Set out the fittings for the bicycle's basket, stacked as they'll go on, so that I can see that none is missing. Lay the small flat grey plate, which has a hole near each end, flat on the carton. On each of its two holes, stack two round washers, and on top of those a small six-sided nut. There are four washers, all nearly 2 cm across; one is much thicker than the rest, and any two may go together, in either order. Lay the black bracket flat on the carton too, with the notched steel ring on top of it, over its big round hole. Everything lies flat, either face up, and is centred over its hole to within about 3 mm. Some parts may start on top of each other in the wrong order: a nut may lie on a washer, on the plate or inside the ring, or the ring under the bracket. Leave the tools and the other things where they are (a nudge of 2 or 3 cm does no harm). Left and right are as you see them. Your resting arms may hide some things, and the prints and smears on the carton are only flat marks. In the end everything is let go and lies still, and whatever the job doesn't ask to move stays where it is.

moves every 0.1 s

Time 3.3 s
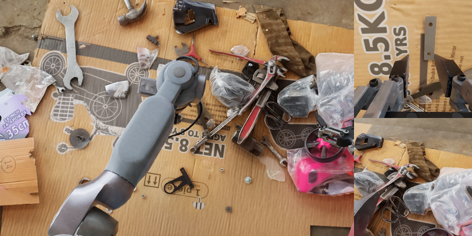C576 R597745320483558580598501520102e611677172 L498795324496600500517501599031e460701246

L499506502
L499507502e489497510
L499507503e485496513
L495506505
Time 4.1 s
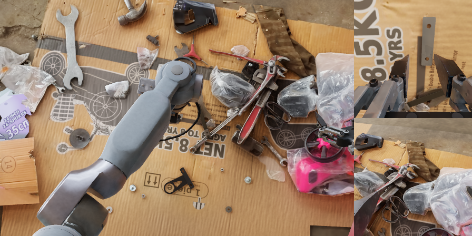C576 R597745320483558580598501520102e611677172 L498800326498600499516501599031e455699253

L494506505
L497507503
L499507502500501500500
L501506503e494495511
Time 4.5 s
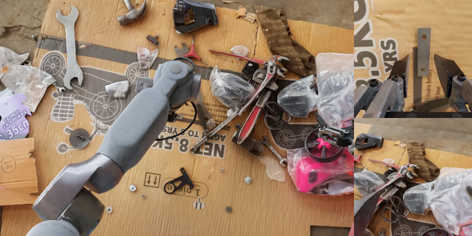C576 R597745320483558580598501520102e611677172 L497803327497600499517501599031e453697256

L501505502e492494513
L496503503
L498503501
L501502500
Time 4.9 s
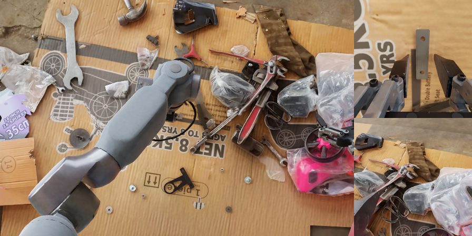C576 R597745320483558580598501520102e611677172 L496805328496600500517501598031e451696259

L502502500e495496507
L503502500e493495509
L497502501
L497502500
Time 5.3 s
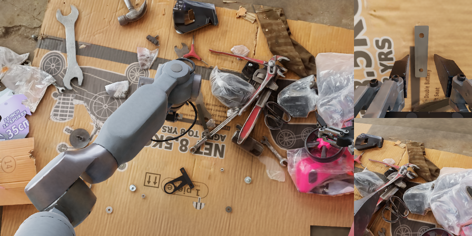C576 R597745320483558580598501520102e611677172 L497805328497600500518501598031e450695261

L498503500
L500500500
L500500500
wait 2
L500501499
L500502499
L500502499
L500502499
L500502499
L500502499
L500502499
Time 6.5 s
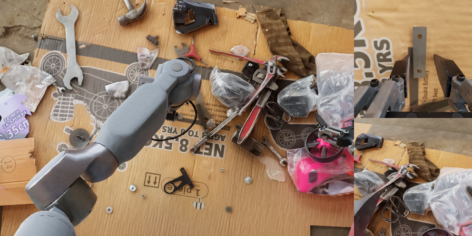C576 R597745320483558580598501520102e611677172 L497805329496600500518501598030e450694261

L500502499
L500502499
L500502498
L500502498500500500479
L500502498500500500479
L500502498500500500486
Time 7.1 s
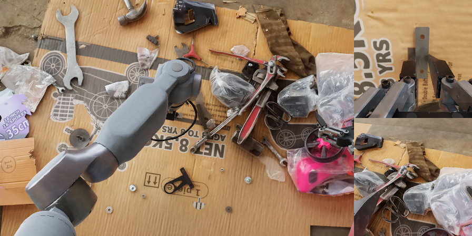C576 R597745320483558580598501520102e611677172 L497805329496600500518500598015e450694261

L500501498500500500494
L500501498500500500494
L501501498500500499494
hold
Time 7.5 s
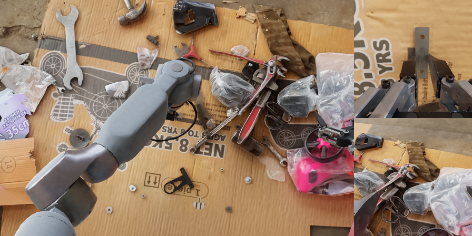C576 R597745320483558580598501520102e611677172 L497805329497600501518500598015e450695261

hold
L501494497
L502486496
L510472486
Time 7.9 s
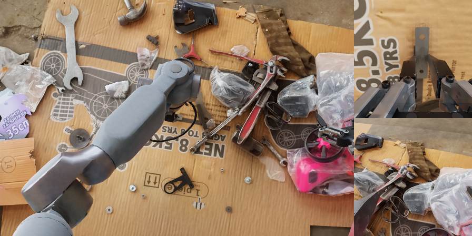C576 R597745320483558580598501520102e611677172 L496802326496600499517501599015e448695259

L519463475
L533468458
L538475448e491507479
L541486440e499509475
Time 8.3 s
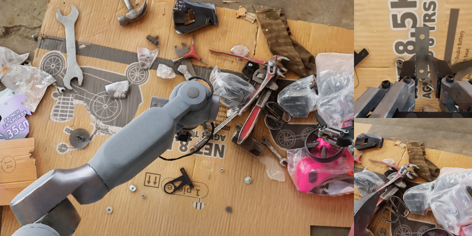C576 R597745320483558580598501520102e611677172 L506791309496600500516501599015e443698251

L539492441
L541502439
L541509439
L533520447
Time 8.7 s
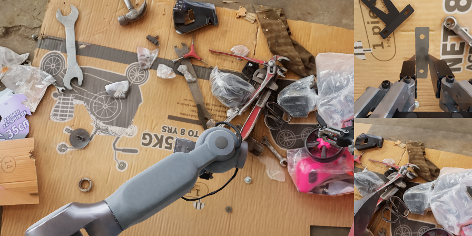C576 R597745320483558580598501520102e611677172 L520793285497600501518500598015e448703237

L525526458
L510523481
L504518490
L500509500e511501491
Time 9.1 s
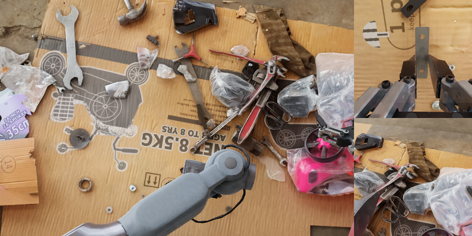C576 R597745320483558580598501520102e611677172 L524802277497600501518500598015e454704229

L501502500e508501492
L502499499
L501499502
L501499502
L501498502
L501499502
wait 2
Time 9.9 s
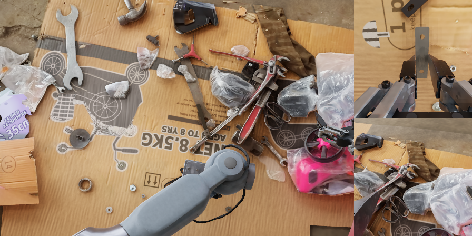C576 R597745320483558580598501520102e611677172 L525802277497600500518500598015e456704227

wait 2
L500502501499500500507
L500505501
L498507502
L498506501
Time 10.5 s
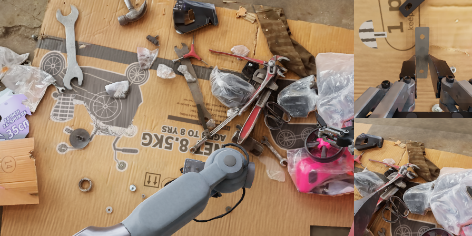C576 R597745320483558580598501520102e611677172 L525804277497600499518501598015e457704227

L499504500e506500495
L500504500e507500494
L500504497
L498504498
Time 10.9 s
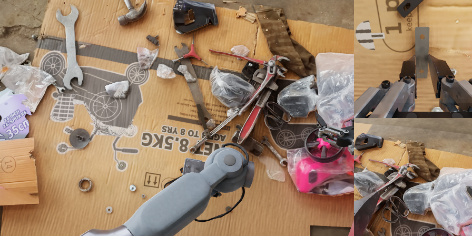C576 R597745320483558580598501520102e611677172 L525805277497600499518501598015e458704226

L499502499
L499501499
hold
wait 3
L499501499500500501516
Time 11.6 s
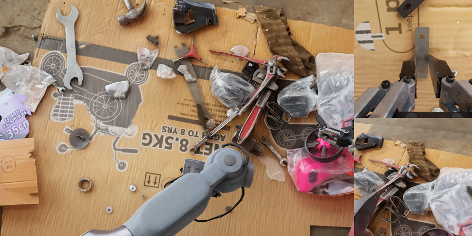C576 R597745320483558580598501520102e611677172 L525805277497600499518501598017e458704226

L499501499500500501516
L501500499500500500511
hold
hold
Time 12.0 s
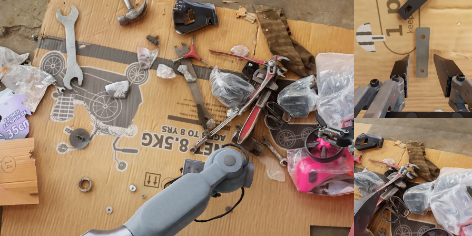C576 R597745320483558580598501520102e611677172 L524805277497600499517501598030e458704226

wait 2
L501497500
L500495500
L498489500500501500500
L495484500500503500500
